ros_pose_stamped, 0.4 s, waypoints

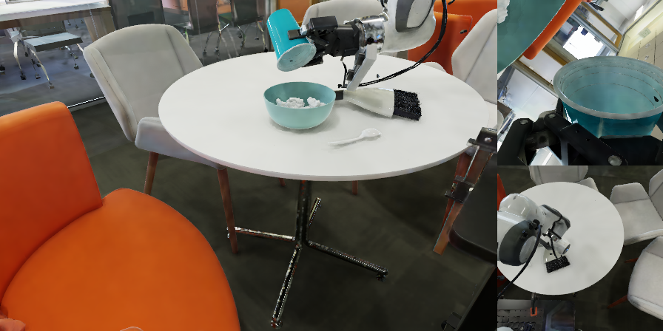R 644 -5 164, 63 78 -5, -47 43 77, 82. Camera 190 615 354, 58 -60 -56, -74 -67 -5
pose: {position: {x: 0.6442, y: -0.0050, z: 0.1641}, orientation: {x: -0.003, y: 0.726, z: 0.534, w: 0.434}}
gripper: {position: 0.0822}

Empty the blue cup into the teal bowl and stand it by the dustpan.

pose: {position: {x: 0.6437, y: -0.0047, z: 0.1643}, orientation: {x: -0.009, y: 0.720, z: 0.538, w: 0.439}}
gripper: {position: 0.0826}
